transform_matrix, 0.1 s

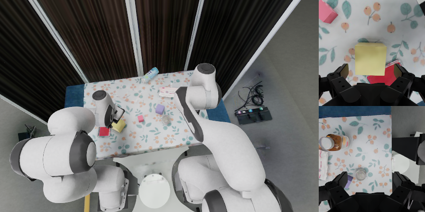R 326 -245 311, -1 1 -100, -100 1 1, 85. L 368 228 116, -1 0 -100, -85 52 1, 85. Camera -92 -37 1173, 46 -3 -89, -8 -100 -1
right matrix: -0.010 -1.000 -0.013 0.326 -1.000 0.010 0.010 -0.245 -0.009 0.013 -1.000 0.311; gripper: 0.085
left matrix: -0.520 -0.854 -0.007 0.368 -0.854 0.520 0.003 0.228 0.001 0.007 -1.000 0.116; gripper: 0.085

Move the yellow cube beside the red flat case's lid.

left matrix: -0.543 -0.840 -0.006 0.371 -0.840 0.543 -0.004 0.227 0.007 0.003 -1.000 0.107
